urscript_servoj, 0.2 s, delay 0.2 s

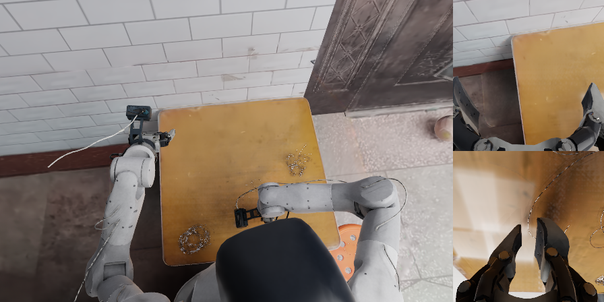R joints -16 -59 -26 -100 -27 -11 65, 317 -102 14, 0 0 -100, 100 2 0, 15. L joints 62 -61 -78 -112 58 15 -76, 560 251 358, 81 -11 -58, -14 -99 0, 126. Camera 45 56 1300, 40 -3 -91, -10 -99 -2
servoj([-0.2712, -1.0318, -0.4538, -1.7425, -0.4642, -0.1855, 1.1271]) # right
rq_move(225) # right
servoj([1.0838, -1.0704, -1.3565, -1.9488, 1.0081, 0.2567, -1.3305]) # left
rq_move(0) # left

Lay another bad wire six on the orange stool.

servoj([-0.2796, -1.0349, -0.4575, -1.7283, -0.4687, -0.1977, 1.1151]) # right
rq_move(255) # right
